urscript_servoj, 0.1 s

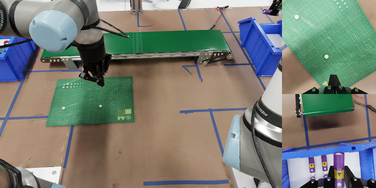R joints 60 -72 89 -109 -80 -113, 623 -527 205, 10 12 -99, 99 -12 9, 18. L joints -105 -87 -126 -57 88 -70, 353 131 122, -3 -3 -100, 82 -57 0, 0. Camera -131 18 631, 65 -2 -76, -5 -100 -1
servoj([1.0542, -1.2556, 1.5449, -1.8946, -1.3985, -1.9728]) # right
rq_move(204) # right
servoj([-1.8249, -1.5223, -2.2066, -0.9973, 1.5277, -1.2148]) # left
rq_move(255) # left

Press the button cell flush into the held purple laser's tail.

servoj([1.0048, -1.0930, 1.3952, -1.8822, -1.5435, -2.1006]) # right
rq_move(255) # right
servoj([-1.8469, -1.5670, -2.3108, -0.8279, 1.5648, -1.2374]) # left
